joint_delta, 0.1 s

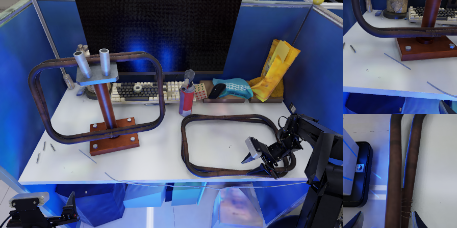R joints -23 126 95 -86 -40 -122, 344 -328 66, -8 72 -69, 99 1 -12, 44. L joints -8 10 4 -8 -7 -4, 247 292 138, 97 -2 -25, 0 -100 5, 88. Camera -3 2 719, 69 -8 -72, -8 -100 4

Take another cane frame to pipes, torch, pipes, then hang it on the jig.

R495536498523512501501
